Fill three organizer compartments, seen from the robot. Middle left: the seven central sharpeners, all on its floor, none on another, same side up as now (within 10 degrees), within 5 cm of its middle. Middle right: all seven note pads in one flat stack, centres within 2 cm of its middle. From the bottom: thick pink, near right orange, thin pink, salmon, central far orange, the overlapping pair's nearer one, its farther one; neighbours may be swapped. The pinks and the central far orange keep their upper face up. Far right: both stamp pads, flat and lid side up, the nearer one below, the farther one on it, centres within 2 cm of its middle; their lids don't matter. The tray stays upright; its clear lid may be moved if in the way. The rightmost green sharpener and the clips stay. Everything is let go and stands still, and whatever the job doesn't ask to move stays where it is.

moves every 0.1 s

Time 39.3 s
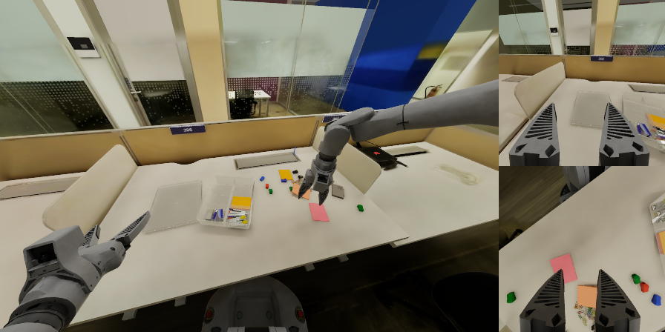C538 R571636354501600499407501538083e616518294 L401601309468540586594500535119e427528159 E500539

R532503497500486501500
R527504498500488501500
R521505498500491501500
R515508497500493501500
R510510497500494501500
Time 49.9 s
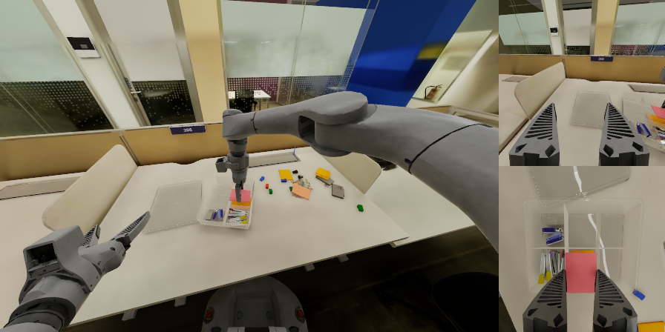C538 R486639365500600499510501599071e544537316 L401601309468540586594500535119e427528159 E500539

R500499503
hold
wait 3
R500506501
R501513501
R501517499
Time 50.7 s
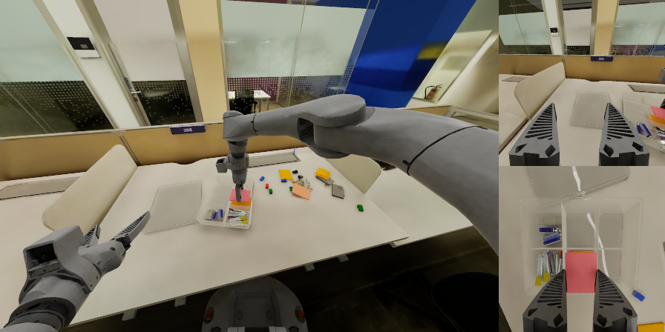C538 R486641366500600500511500599071e543539316 L401601309468540586594500535119e427528159 E500539

R501517498
R501516499
R501515499
R501511499
R500508499
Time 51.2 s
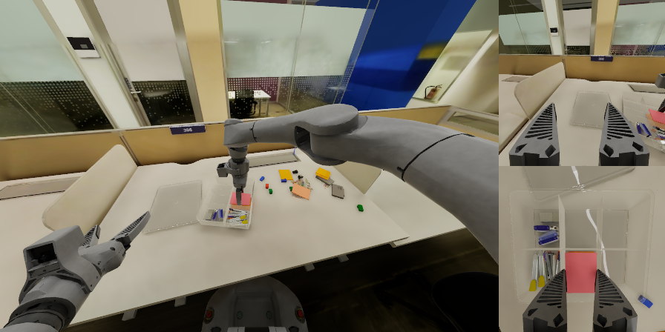C538 R486647366500600500511500599071e543542315 L401601309468540586594500535119e427528159 E500539

R501505499500500500514
R501503499500500500505
R501502499
hold
R501502499
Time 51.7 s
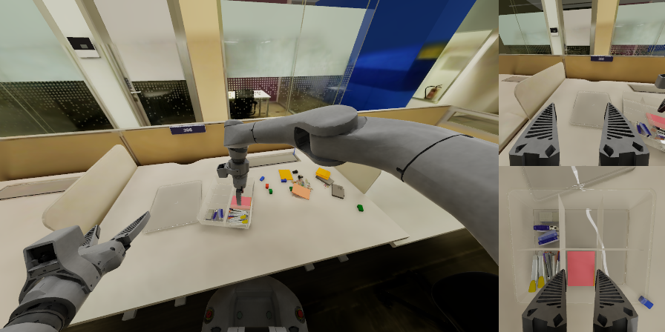C538 R486647366500600500510500599073e544542315 L401601309468540586594500535119e427528159 E500539

hold
R501489499
R501476499
R517467497500495500500
R535466495499490501500
R544478496500489501500
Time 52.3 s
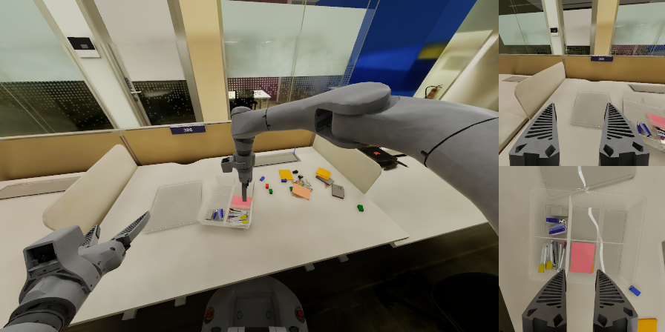C538 R495636365500600500501500600073e555533319 L401601309468540586594500535119e427528159 E500539

R543491497500491500500
R539498496500491500500
R538497497500491500500
R539497496500491500500
R538498496500491500500
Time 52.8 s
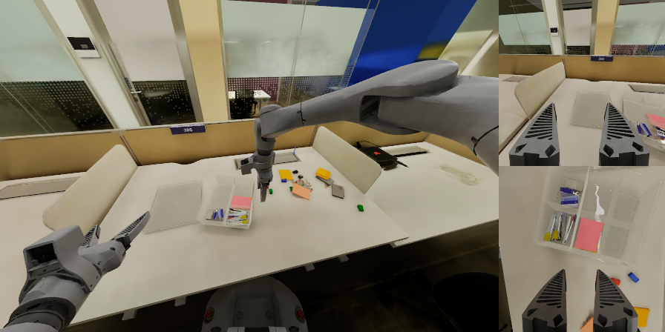C538 R514635363500600500485500599073e576525318 L401601309468540586594500535119e427528159 E500539

R537498495499491500500
R537498494499491501500
R537497495500491501500
R538498494500491500500
R537497494499491500500
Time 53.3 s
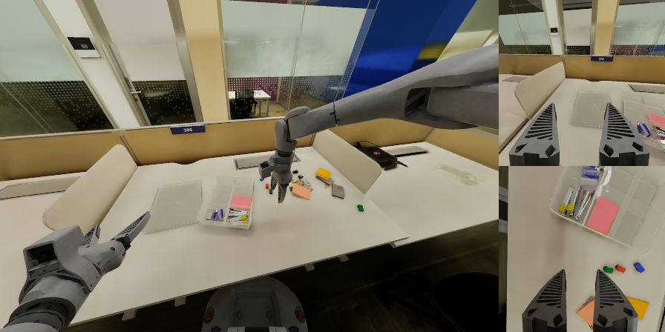C538 R533635361500600500469500595073e593521312 L401601309468540586594500535119e427528159 E500539

R536497494499491500500
R536498495500491501500e532498481
R537498494500491501500e531500479
R538499492499492500500
R537498493499491500500
